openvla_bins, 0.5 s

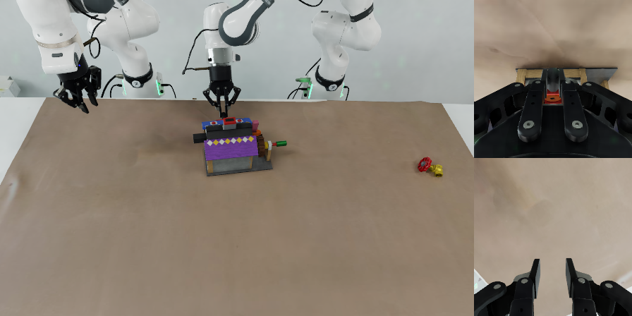R -408 -145 847, -4 60 80, -50 68 -54, 32. L -47 -157 1083, 6 94 33, 99 -10 11, 17. Camera 853, 3 -60 -80

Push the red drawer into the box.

128 128 128 128 128 128 90 129 133 125 128 128 128 0
